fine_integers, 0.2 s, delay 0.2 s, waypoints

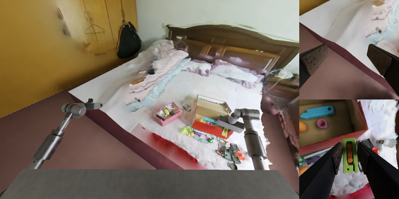R 519 -620 179, 17 -34 -92, -64 -75 16, 28. L 663 443 306, 72 0 -69, 1 -100 2, 78. Base. Camera 81 2 918, 73 0 -68, 0 -100 1
51950,-61957,17898,26775,-9409,4071,2765,66281,44342,30639,28804,299,12323,7800,0,0,0

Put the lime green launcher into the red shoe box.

58419,-64808,22532,26950,-6027,4008,2198,66264,44380,30552,28768,255,12348,7800,-1,0,8
